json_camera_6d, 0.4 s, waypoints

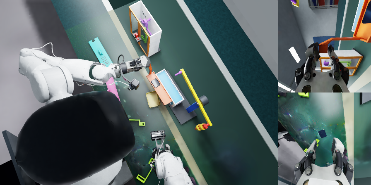R 113 299 1066, -3 -2 100, 99 -13 3, 50. L 44 -154 1051, 97 -25 5, 0 21 98, 28. Camera 1213, 0 -23 -97
{"right": {"position": [0.113, 0.299, 1.066], "rotation": [-0.130, -0.991, -0.025, 0.991, -0.131, 0.028], "gripper": 0.050}, "left": {"position": [0.044, -0.154, 1.051], "rotation": [0.252, 0.946, -0.203, 0.000, 0.210, 0.978], "gripper": 0.028}}

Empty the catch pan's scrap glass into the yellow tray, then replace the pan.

{"right": {"position": [0.113, 0.299, 1.066], "rotation": [-0.130, -0.991, -0.025, 0.991, -0.131, 0.028], "gripper": 0.049}, "left": {"position": [-0.010, -0.173, 1.065], "rotation": [0.246, 0.966, -0.086, -0.069, 0.106, 0.992], "gripper": 0.000}}
